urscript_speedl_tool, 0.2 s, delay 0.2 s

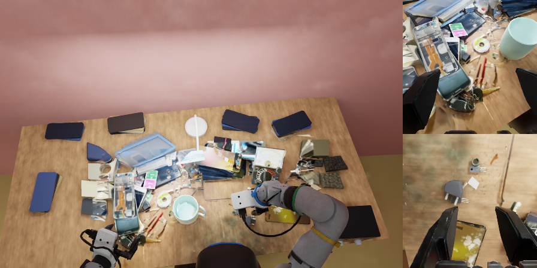R 159 947 212, -17 98 -3, -15 0 99, 41. L -227 854 116, 29 57 77, 94 -3 -33, 82. Camera 1030, -1 89 45, 100 1 0

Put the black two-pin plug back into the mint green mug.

speedl(in_tool([-0.005, -0.052, 0.045, -0.06, -0.24, 0.53]), a=5) # right
rq_move(116) # right
speedl(in_tool([0.000, 0.000, 0.000, 0.00, 0.00, 0.00]), a=5) # left
rq_move(0) # left
